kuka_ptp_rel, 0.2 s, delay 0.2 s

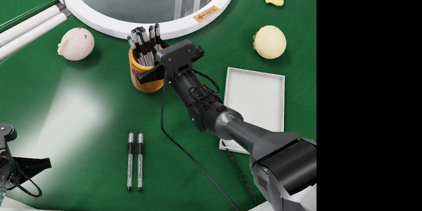R joints 27 122 -72 0 -36 1, 520 -18 150, 87 47 -16, -48 88 -1, 22. L joints -14 75 -36 13 46 -38, 227 286 76, 23 12 -97, -30 95 5, 9. Camera 7 -9 850, 45 -1 -89, 0 -100 2

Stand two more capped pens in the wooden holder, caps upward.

R: PTP_REL {A1 -0.01, A2 0.42, A3 0.02, A4 -0.04, A5 -0.38, A6 0.11}
R: GRIP(17.2)
L: GRIP(9.0)
